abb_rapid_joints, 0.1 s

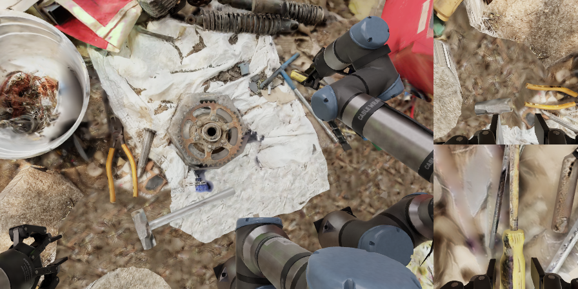R joints -84 -107 -118 -46 90 138, 513 -251 27, 0 0 -100, -75 66 0, 40. L joints -21 -93 -95 -97 85 -16, 306 531 249, 0 -26 -96, 100 -8 2, 42. Camera 365 302 899, 5 -22 -98, -34 -92 19
T_ROB_R: MoveAbsJ [-83.6,-106.7,-117.7,-45.7,90.0,137.7], vmax, fine, tool0;
T_ROB_R: g_MoveTo 40.1;
T_ROB_L: MoveAbsJ [-21.3,-93.0,-94.7,-96.6,84.6,-15.7], vmax, fine, tool0;
T_ROB_L: g_MoveTo 41.7;

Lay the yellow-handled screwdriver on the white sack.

T_ROB_R: MoveAbsJ [-83.6,-107.2,-117.9,-45.0,90.0,137.7], vmax, fine, tool0;
T_ROB_R: g_MoveTo 39.9;
T_ROB_L: g_MoveTo 42.1;
